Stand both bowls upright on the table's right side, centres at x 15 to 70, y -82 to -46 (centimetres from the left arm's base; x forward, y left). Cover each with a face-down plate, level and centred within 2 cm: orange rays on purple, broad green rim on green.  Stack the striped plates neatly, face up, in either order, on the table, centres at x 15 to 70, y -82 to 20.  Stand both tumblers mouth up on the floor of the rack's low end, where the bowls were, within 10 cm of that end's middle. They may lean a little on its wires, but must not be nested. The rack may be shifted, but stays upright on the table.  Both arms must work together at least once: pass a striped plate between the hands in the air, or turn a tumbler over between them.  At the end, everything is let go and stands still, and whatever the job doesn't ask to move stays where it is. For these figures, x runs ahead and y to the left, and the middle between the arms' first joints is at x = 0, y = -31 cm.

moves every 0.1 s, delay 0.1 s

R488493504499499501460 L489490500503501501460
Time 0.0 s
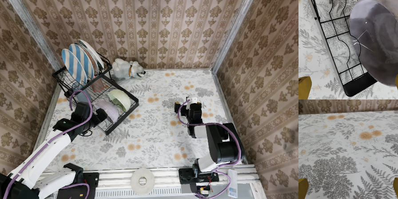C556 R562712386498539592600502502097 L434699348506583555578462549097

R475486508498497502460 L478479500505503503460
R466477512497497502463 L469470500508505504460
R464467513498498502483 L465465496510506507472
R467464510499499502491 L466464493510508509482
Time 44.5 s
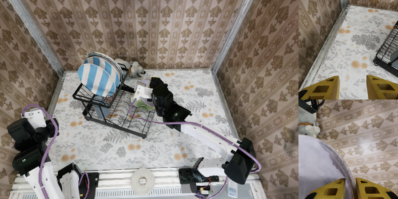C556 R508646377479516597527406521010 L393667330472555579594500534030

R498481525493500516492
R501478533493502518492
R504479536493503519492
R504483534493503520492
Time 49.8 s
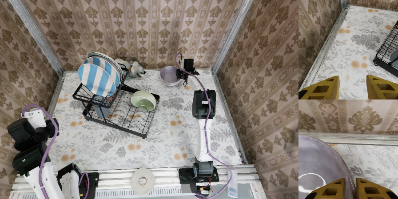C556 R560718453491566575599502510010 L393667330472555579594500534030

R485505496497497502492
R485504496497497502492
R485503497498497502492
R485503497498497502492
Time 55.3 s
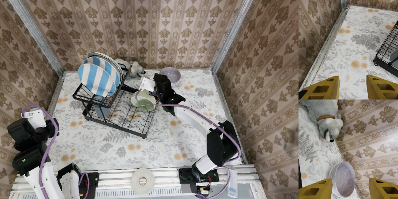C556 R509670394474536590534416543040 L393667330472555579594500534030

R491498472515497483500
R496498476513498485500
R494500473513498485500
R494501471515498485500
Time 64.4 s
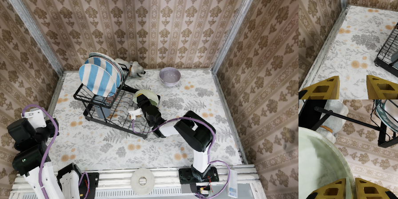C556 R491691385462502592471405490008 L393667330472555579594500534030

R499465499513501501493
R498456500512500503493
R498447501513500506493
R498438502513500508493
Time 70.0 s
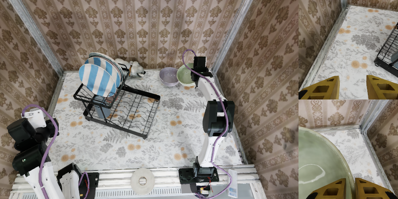C556 R587688424539561569592475470008 L393667330472555579594500534030

R524503519509516518493
R518497520510513515493
R522501519509515516493
R525504517509516517493
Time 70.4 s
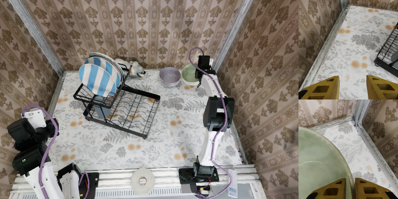C556 R595694426541567562589485456008 L393667330472555579594500534030

R519500518509513515493
R522506517509515515493
R523511515508516515493
R519508517509514513493
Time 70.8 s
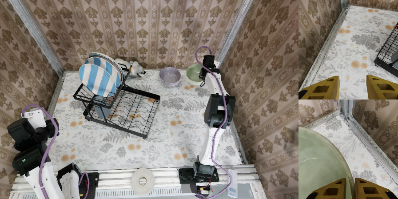C556 R603699426543572555582495443008 L393667330472555579594500534030

R518511526511512511493
R516512535514509508493
R511507538515506506493
R507507536515504505493
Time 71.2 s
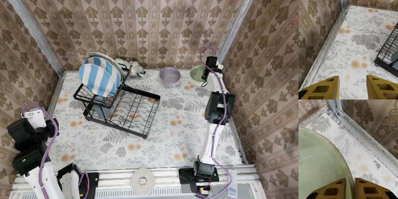C556 R609708428543576549575500434008 L393667330472555579594500534030

R505504536515502503493
R504498533515501502493
R503495530514501502493
R502494526513501502493
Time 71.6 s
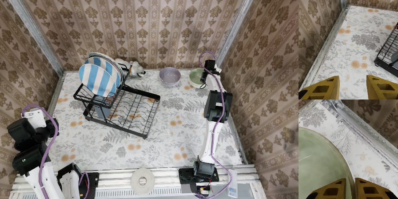C556 R610717430542577547574501433008 L393667330472555579594500534030

R502496523513501502493
R502496522512501501493
R501499518510501501493
R500501514507501501493
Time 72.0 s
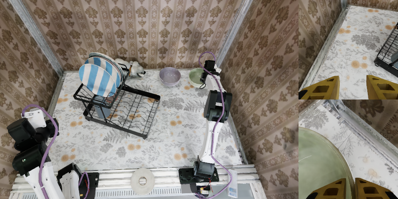C556 R610717432542576549574502433008 L393667330472555579594500534030

R500502511505501501493
R500502510504501501493
R499503508502500501493
R499505506500500501493
R499505506
R499504506
R499504506
R499505506
R499504506
R499505506
R499504506
R499504506
R499505506
R499504506
R499504506
R499505506
R499505506
R497493499501500500533
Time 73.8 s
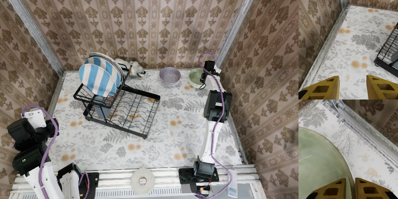C556 R610718431542577548574502433008 L393667330472555579594500534030

R495482492501501499533
R491469487501501499523
R488455485
R483449473501501499500
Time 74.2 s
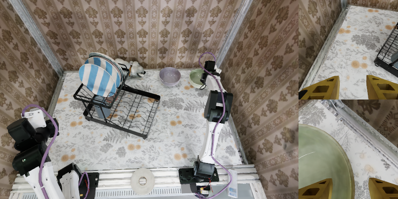C556 R610715429542576548574502433040 L393667330472555579594500534030

R478454459497501500500
R461462462496495502500
R448466475498488503500
R444476491500485503500
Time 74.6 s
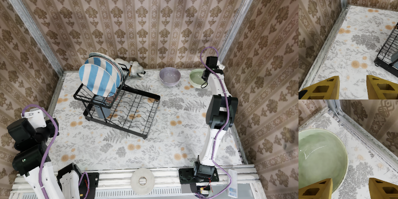C556 R604697420542574552575503434040 L393667330472555579594500534030

R445485499501483503500
R450489505501483502500
R464495504500487502500
R463489505502487502500
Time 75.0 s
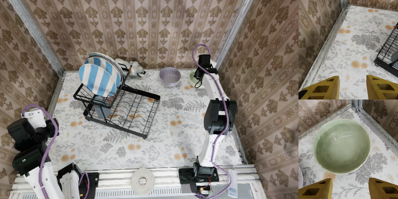C556 R588691419533573559584506446040 L393667330472555579594500534030

R460483505504486502500
R453478505506484502500
R459480505506486502500
R458480504506485502500
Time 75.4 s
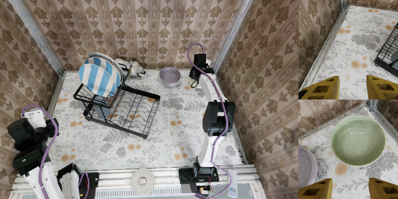C556 R579687419526572564589508455040 L393667330472555579594500534030

R458481503506485502500
R453480502506484502500
R461482503506486502500
R458480502506485502500
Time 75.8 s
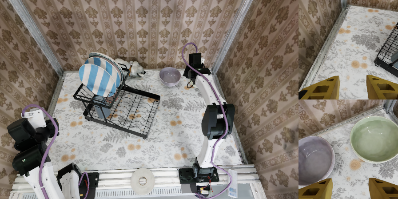C556 R568683419518570569594510466040 L393667330472555579594500534030

R457480499506484502500
R452478497507483502500
R460481498506486502500
R458479497507485502500
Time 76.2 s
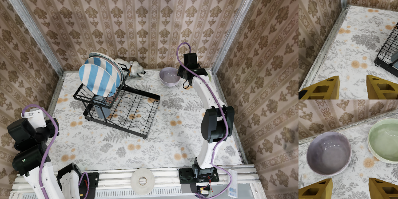C556 R557678417508568573597512479040 L393667330472555579594500534030

R457478496507485502500
R453477494507483502500
R461479496506486502500
R459478493507485502500
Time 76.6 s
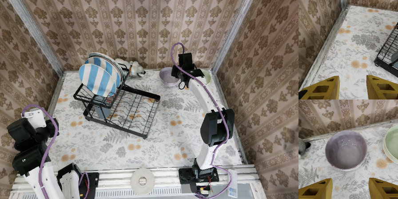C556 R546674415499564576599513491040 L393667330472555579594500534030

R458478491507484502500
R453476488507483502500
R461478492507485503500
R459478490507485503500
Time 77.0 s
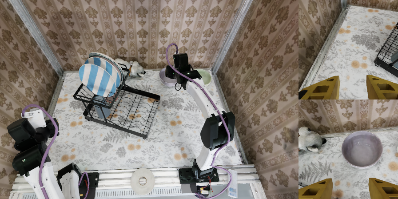C556 R536669411489561578599513503040 L393667330472555579594500534030

R459478487507484503500
R455477484507483503500
R462479487507485503500
R461477485508484503500
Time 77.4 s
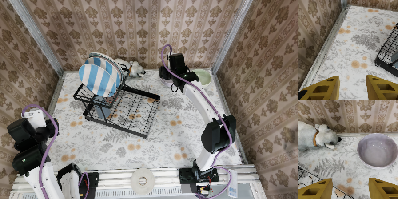C556 R526664406479558579598514516040 L393667330472555579594500534030

R460477483508484503500
R456476479508482503500
R462478483507485503500
R463477481507484503500
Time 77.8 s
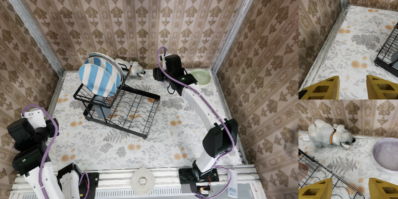C556 R517659401468554578595514529040 L393667330472555579594500534030

R463477479508484503500
R459476475508482503500
R465478479507485503500
R465476477508484504500
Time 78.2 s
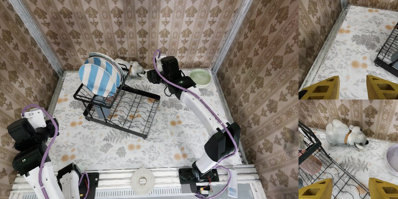C556 R508655394458550576590514541040 L393667330472555579594500534030

R465476475508484504500
R462474470509482504500
R467477476508484504500
R468477474508484504500
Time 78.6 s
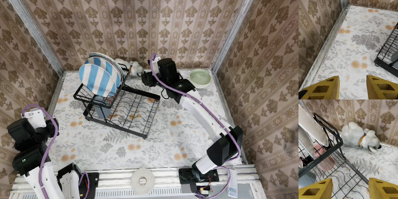C556 R500650386448546572584513552040 L393667330472555579594500534030

R468478471508483504500
R465477466508482504500
R469478471508484504500
R471476470508484504500
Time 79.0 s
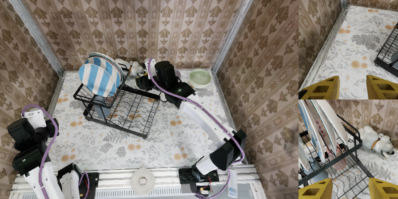C556 R493645378438541567577512563040 L393667330472555579594500534030

R472477468509483504500
R470477462509481504500
R474480469508484504500
R469490479506486503500
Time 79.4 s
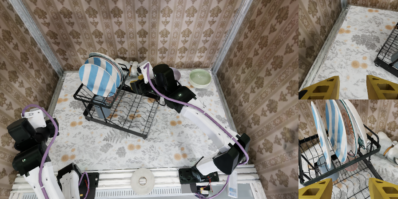C556 R487641368430537561568509573040 L393667330472555579594500534030

R466500488504488502500
R467506493503489501500
R468511501502491501500
R471515509501494501500
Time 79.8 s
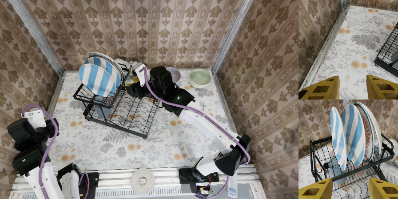C556 R482639364424533556562507579040 L393667330472555579594500534030

R473516511501495501500
R474514509501496501500
R476510507501496501500
R478508507501496501500
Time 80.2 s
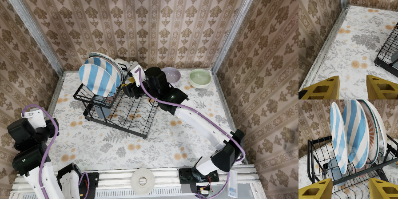C556 R477642366424533555561507579040 L393667330472555579594500534030

R485502504501497502500
R490496502501498502500
R491493500501497503500
R491494500501497503500
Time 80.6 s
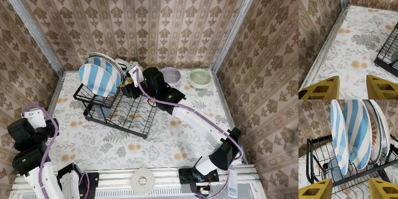C556 R476644367424534555560507579040 L393667330472555579594500534030

R491494500501497503500
R490494499501497502500
R490494499501497502500
R490494499501497502500
R490494499501497503500
R490494499501497503500
R492494500501498502500
R492494501501498502500
R492494501501498502500
R492494501501498502500
R492494501501498502500
R492494501501498502500
R492495501501498502500
R493498500
R495499500
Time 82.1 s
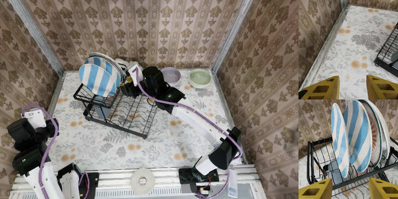C556 R475643367423533555560507580040 L393667330472555579594500534030

R496498499
R496498499
R497498499
R496498499
R496498499
R497498499
R497498500
R497498499
R497498500
R497498500
R491504506501500502487
R485509512502501503487
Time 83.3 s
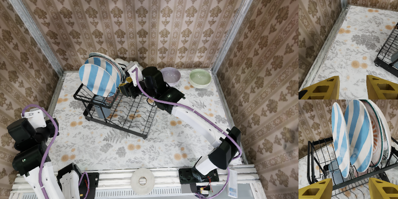C556 R475643367423533555560507580037 L393667330472555579594500534030

R477515517502501502493
R472519519502501502500
R473517519
R476510519502503503500
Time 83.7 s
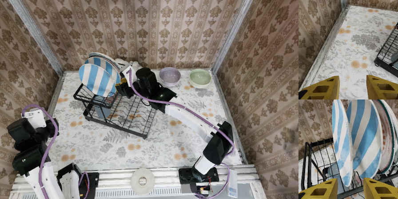C556 R467649371422532554558507581027 L393667330472555579594500534030

R480502518503503504500
R483498517503503504500
R489497513502503503500
R491500512502503503500
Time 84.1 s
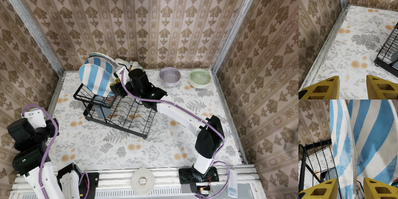C556 R461652375422531554558507581027 L393667330472555579594500534030

R491502511501502502500
R491503511
R491504510
R494503507
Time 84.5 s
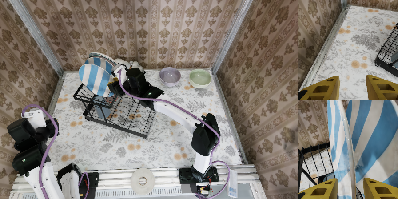C556 R458653378422530554559506581027 L393667330472555579594500534030

R496501505
R498499504
R500497502
R503497500499501500500
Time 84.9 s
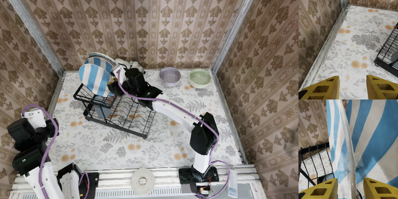C556 R457654378422530554559507581027 L393667330472555579594500534030

R505496498498501499500
R505496497
R505497497
R505500497498501498500
R505500497
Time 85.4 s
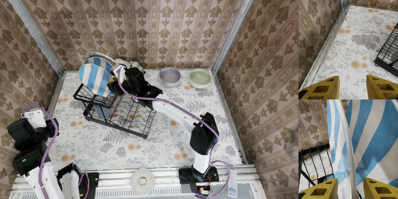C556 R457653378422530554559506581027 L393667330472555579594500534030

R505499498
R505499498
R505498498
R505498498
R505498498
R505499498
R505499498
R504498498
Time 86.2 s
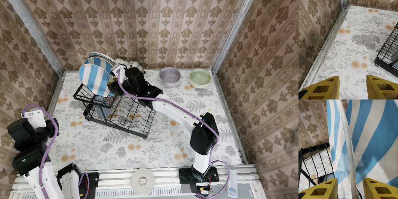C556 R457654378422531554559507581027 L393667330472555579594500534030

R504497498
R504497498
R504497498
R504497498499501500473
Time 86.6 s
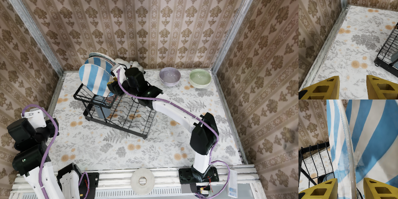C556 R457654378422531554559507581027 L393667330472555579594500534030

R504497498499501500473
R504497498499501500491
R505498499
R505498499
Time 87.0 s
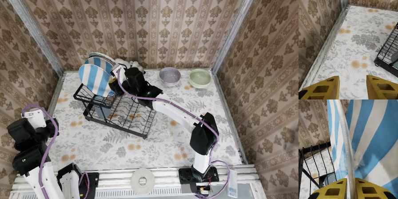C556 R457654377421531553558507581006 L393667330472555579594500534030

R505498499
R501481501504501505496
R498464504509501511496
R497457505510502514496
R497451507511503518496
R496444509512504521496
R496437510513505524496
R496431511514506528496
R496424512515506531496
R496425512515506530496
R498428511515506528496
R499432509515505526496
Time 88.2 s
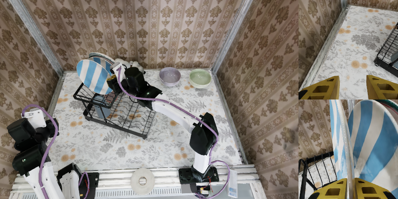C556 R455648378420523556559512580005 L393667330472555579594500534030

R500434507515504525496
R503436502514503522496
R507438498513501520496
R514443493512500516496
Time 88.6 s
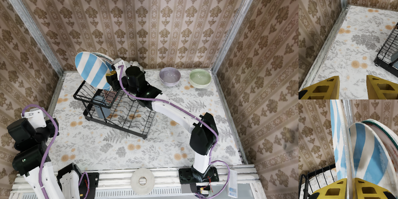C556 R455643380421514559561515578005 L393667330472555579594500534030

R519443488511499513496
R530443484512498511496
R540441480512497510496
R549441477512497508496
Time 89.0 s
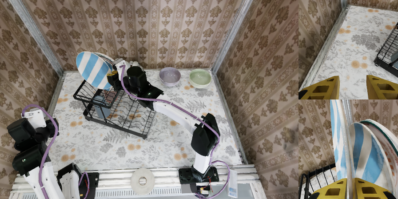C556 R458642379421515560561516577005 L393667330472555579594500534030

R551443475513497507496
R549449473513496506496
R547458472511496505496
R540465475510496504496
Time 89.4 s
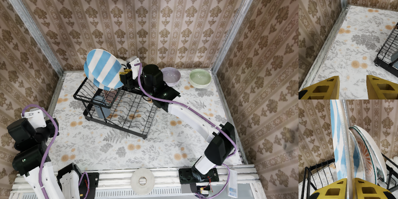C556 R474636375421514560562515577005 L393667330472555579594500534030

R539469475510496503496
R540471475510495503496
R538472476509495503496
R540470476508496504496
